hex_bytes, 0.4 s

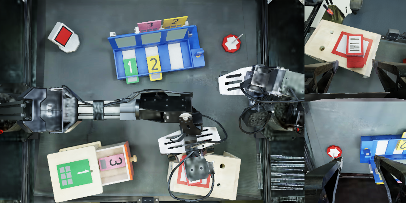R 240 655 100, -5 98 17, -99 -2 -15, 54. L 122 667 -127, 17 75 -64, -98 6 -20, 62. Camera 853, 2 100 5, 100 -2 0

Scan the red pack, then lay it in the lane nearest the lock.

81878C7CD8008008002437FE7FA86080080080003A
